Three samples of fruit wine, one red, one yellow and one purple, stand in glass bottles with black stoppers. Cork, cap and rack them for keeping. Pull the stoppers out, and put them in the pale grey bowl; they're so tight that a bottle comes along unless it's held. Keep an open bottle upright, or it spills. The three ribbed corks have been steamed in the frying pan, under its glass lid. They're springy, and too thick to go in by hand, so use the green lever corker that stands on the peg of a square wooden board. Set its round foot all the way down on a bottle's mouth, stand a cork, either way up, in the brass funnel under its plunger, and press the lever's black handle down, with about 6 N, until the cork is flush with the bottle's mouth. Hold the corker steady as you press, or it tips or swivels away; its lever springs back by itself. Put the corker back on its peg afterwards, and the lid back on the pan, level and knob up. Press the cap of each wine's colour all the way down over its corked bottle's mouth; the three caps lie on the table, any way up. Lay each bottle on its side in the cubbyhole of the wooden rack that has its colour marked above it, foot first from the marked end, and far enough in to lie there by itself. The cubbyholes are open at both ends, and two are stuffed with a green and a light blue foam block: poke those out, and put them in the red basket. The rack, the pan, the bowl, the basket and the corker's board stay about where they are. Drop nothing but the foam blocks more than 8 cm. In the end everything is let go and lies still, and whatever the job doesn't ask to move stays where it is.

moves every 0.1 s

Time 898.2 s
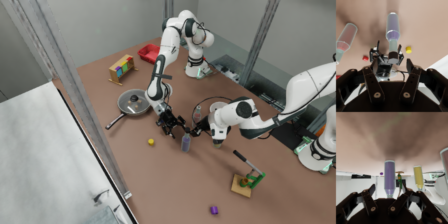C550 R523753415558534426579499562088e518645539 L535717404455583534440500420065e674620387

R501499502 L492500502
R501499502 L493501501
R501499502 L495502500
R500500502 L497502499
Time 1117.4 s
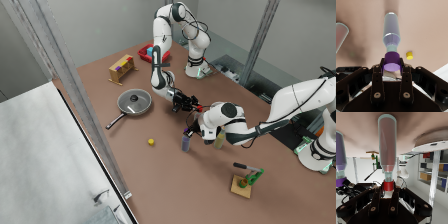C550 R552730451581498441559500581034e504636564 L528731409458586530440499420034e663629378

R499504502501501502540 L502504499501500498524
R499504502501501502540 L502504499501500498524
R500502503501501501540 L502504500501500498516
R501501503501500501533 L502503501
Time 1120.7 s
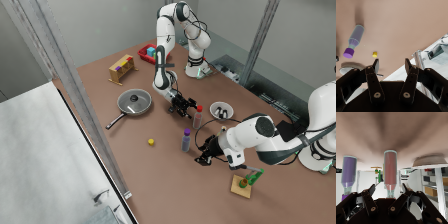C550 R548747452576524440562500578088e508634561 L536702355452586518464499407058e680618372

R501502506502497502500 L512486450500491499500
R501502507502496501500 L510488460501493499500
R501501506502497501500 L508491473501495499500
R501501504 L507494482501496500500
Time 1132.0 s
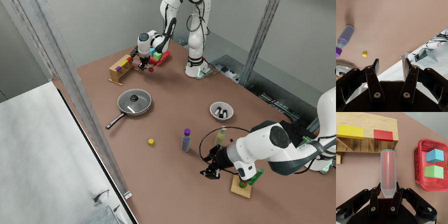C550 R451755587489594532551477583051e537610590 L539698341451586514472500404058e682618370

R488505494498496500490
R489505494498497500490
R492505495498497500490
R495503497
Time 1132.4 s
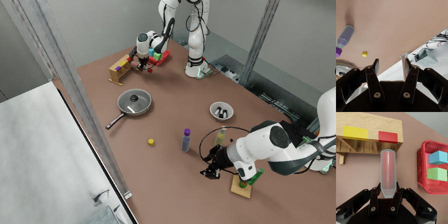C550 R448756586489595531549479584051e535610591 L539698341451586514472500404058e682618370

R499501498
hold
R501497501
R501497501
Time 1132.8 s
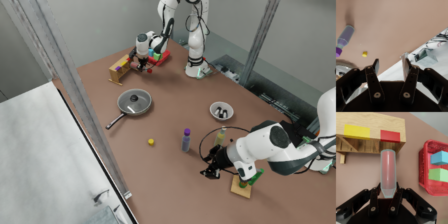C550 R448757586489595530548479585051e533611592 L539698341451586514472500404058e682618370

R502497501
R502497501
R502497501
R502497501
R502497501
R502497501
R502498501
R503499501
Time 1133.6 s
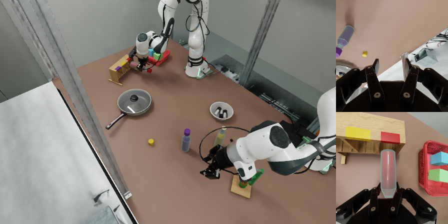C550 R448756586488595530548479585051e534611592 L539698341451586514472500404058e682618370

R503500500
R503500500
hold
hold
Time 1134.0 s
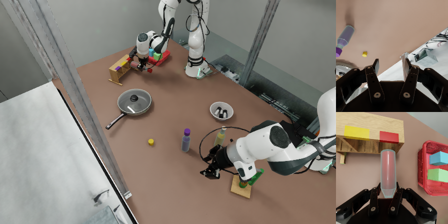C550 R448756586488595530548479585051e535610592 L539698341451586514472500404058e682618370

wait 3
R499500499
R498500499
R497500500
R495500501
R493500502
R491500503
R489500504
R487501505
R486501506
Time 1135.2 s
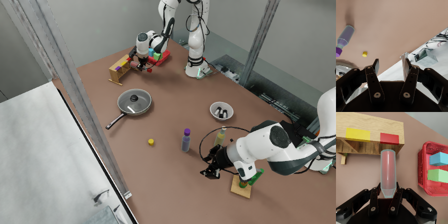C550 R447756586488595530548479585051e535610592 L539698341451586514472500404058e682618370

R486502507
R488503506
R489505506
R491506505
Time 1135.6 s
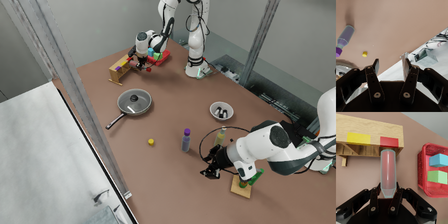C550 R446755587487594530549479585051e535610592 L539698341451586514472500404058e682618370

R491506504
R491506504
R491506503
R493506503
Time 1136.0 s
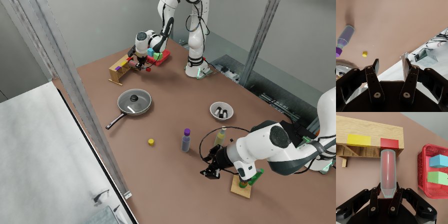C550 R445755587487594530548480585051e534611592 L539698341451586514472500404058e682618370

R495506502
R498505502
R499502501
hold
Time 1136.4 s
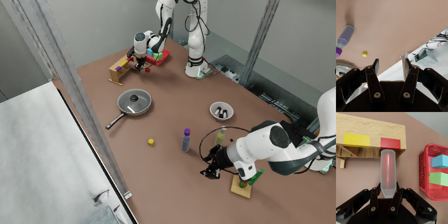C550 R443757588489595529548479585051e531612594 L539698341451586514472500404058e682618370

R501498500
R502497500
R502497500
R502497500
R502497500
R502497500
R502497500
R502497500
R502497500
R502498500
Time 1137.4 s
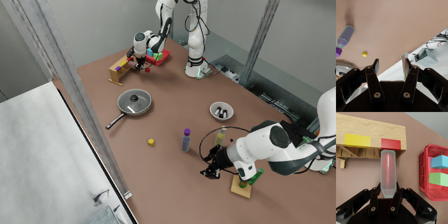C550 R443757588488595530548479585051e531612594 L539698341451586514472500404058e682618370

R503499501
R503500500
R503501500
R502501500
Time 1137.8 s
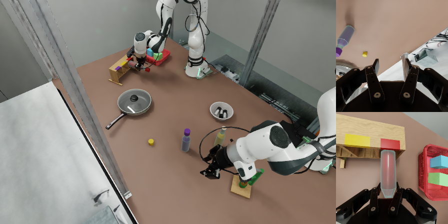C550 R444756588488595530548479585051e531611593 L539698341451586514472500404058e682618370

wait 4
R499501500
R498502500
R495503502
R492505504
R487505507
R481506510
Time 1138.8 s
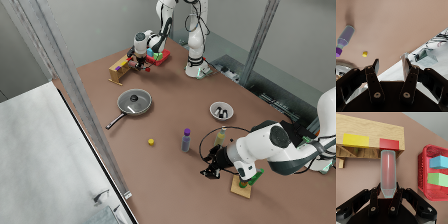C550 R444756589488594531548478585051e531611594 L539698341451586514472500404058e682618370

R476506511
R472507512
R470509512
R469511512
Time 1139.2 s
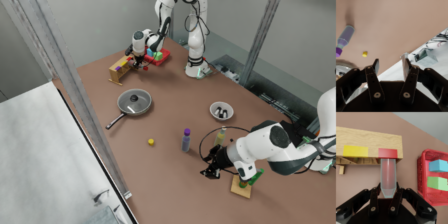C550 R438755592487594531549479585051e529612595 L539698341451586514472500404058e682618370

R469512513
R469512514
R470512514
R471511514
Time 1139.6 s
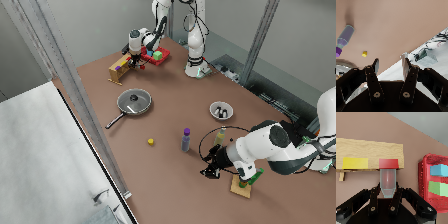C550 R432755595486594531549480585051e525614597 L539698341451586514472500404058e682618370

R474511513
R477510512
R481510510
R485510509
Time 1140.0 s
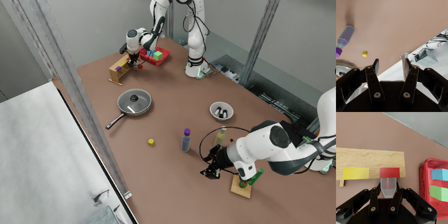C550 R427755597487594530549480585051e522615599 L539698341451586514472500404058e682618370

R488510507
R491511506
R492511506
R493511505
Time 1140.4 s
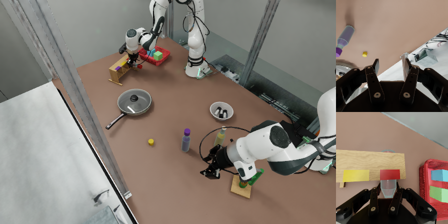C550 R427755598487594530549480585051e521615599 L539698341451586514472500404058e682618370

R493511505
R493510505
R494508503
R496505501
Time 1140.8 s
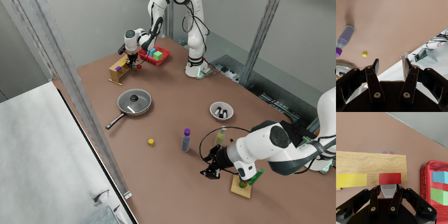C550 R425757599488595530548479585051e519617601 L539698341451586514472500404058e682618370

R499502500
R502499499
R503499499
R503499499
R503499499
R503499499
R503499499
R503499499
R503499499
R503499499
R503499499
R503499499
R503499499
R503499499
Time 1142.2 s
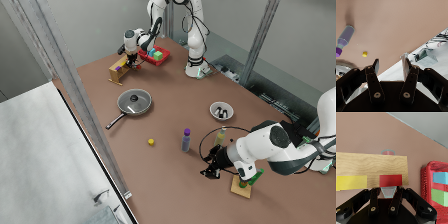C550 R424758599489595530548479585051e518617601 L539698341451586514472500404058e682618370

R503499499
hold
hold
hold
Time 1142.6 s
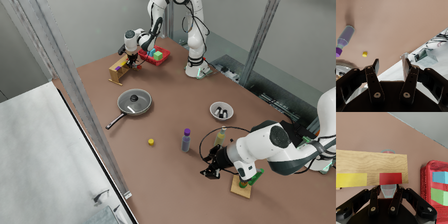C550 R425758599489595530548478585051e518617601 L539698341451586514472500404058e682618370

hold
R498499500
R498499500499501501518
R498499500499501501518
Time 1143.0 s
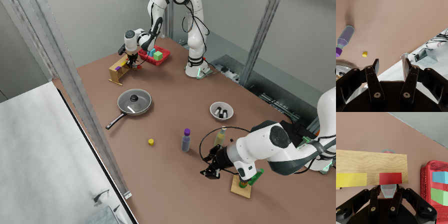C550 R425758599489595530548479585054e518617601 L539698341451586514472500404058e682618370

R498499500499501501518
R499500500500501501512
R500503500
R502506500
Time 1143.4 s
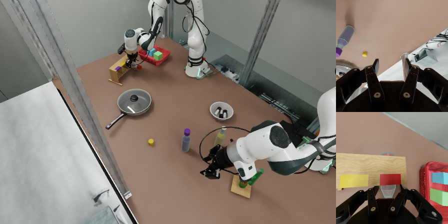C550 R424756599487594531548479585068e519617600 L539698341451586514472500404058e682618370

R502506499
R501505499
R499504498
R498504498
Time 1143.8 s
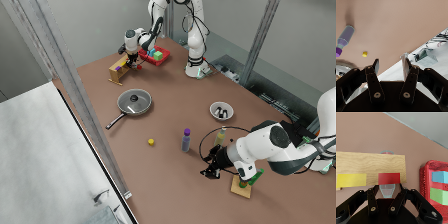C550 R425757599488594530549479585068e519617600 L539698341451586514472500404058e682618370

R498503498
R499499497
R499495497
R500484494
R501474492
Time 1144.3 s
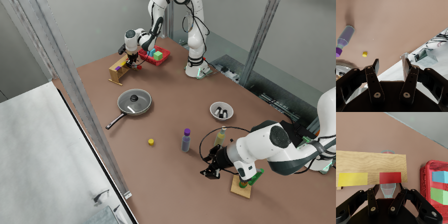C550 R425756598488594530549479585068e520616600 L539698341451586514472500404058e682618370

R504461487499499499500
R507451484
R512452478501492497500
R517457473501487496500
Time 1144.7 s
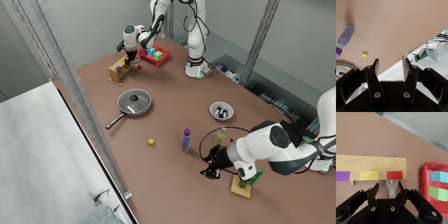C550 R424746593486595528546481587068e526613596 L539698341451586514472500404058e682618370

R523472460501476494500
R529484451500467492500
R533494438500458492500
R533498428500451492500
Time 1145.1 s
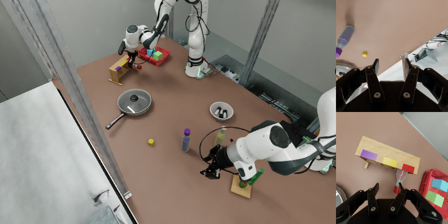C550 R430742577483596523514479597068e533611591 L539698341451586514472500404058e682618370

R534499422501447494500
R534498419502444495500
R534497417503443497500
R533496417504443499500
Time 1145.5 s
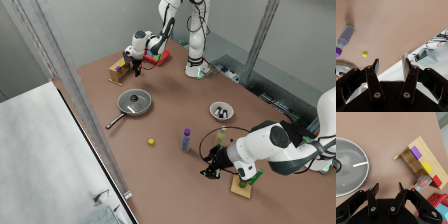C550 R438744551477596513458478588068e537610587 L539698341451586514472500404058e682618370

R532496417505443501500
R532496417506442502500
R530496418507442504500
R528498417509442506500
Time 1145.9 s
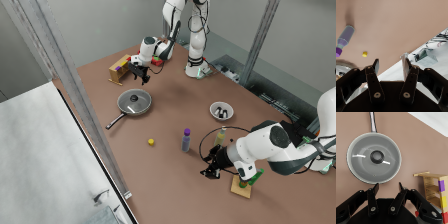C550 R448743524470595502418473550068e538610583 L539698341451586514472500404058e682618370

R526500416510442507500
R524503412510442508500
R521504409510443508500
R519505407511443509500
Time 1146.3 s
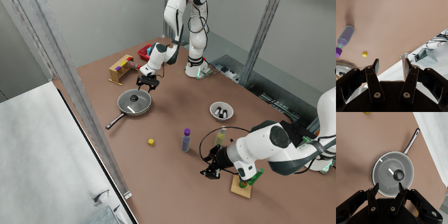C550 R459744500462592492408461493068e534612580 L539698341451586514472500404058e682618370

R518506406512444511500
R517506406513445512500
R515506408515446515500e459527469
R513506410516447517500e463530464
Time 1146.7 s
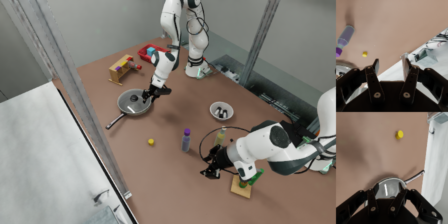C550 R468745473458588479433454441068e524618574 L539698341451586514472500404058e682618370

R511507412517448520500
R511508414518449522500
R509509416519450524500
R508510418519451525500
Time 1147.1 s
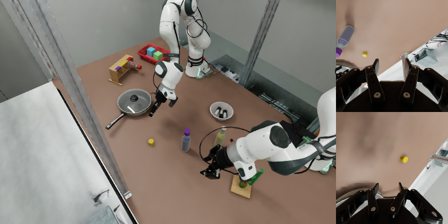C550 R476748450453583470484458410068e518626563 L539698341451586514472500404058e682618370

R506512424519454526500
R504513429519456526500
R501514440518461525500
R499514447516464524500
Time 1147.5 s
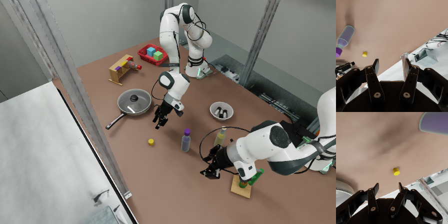C550 R481752431449577462534477409068e514635552 L539698341451586514472500404058e682618370

R494515458514471521500
R491515466512476519500
R486516474509483515500
R484517478506488512500
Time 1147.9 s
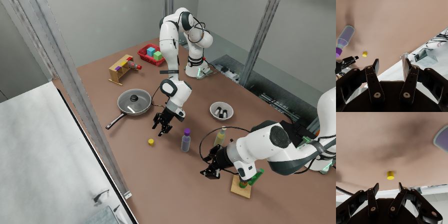C550 R482758423447573457558494419068e513642545 L539698341451586514472499404058e682618370

R483514483504493508500
R483511486502497506500
R485504488501498504500
R487499490501499504500
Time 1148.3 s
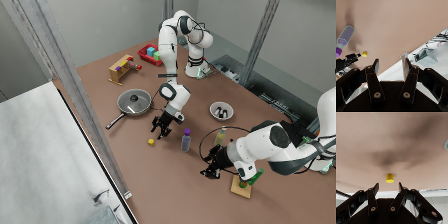C550 R481763421447572456562498421068e512646543 L539698341451586514472499404058e682618370

R489496491501500504500
R490494492501500504500
R490494493501500504500
R490495493501500503500
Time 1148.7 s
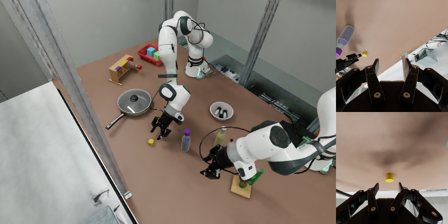C550 R480763421446572456562499422068e512647542 L539698341451586514472499404058e682618370

R491496495
R495499496
R498501498
hold
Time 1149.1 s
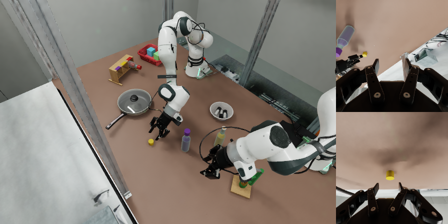C550 R477762419444571456562501422068e512648542 L539698341451586514472499404058e682618370

hold
R502499500
R501499501
R500499502
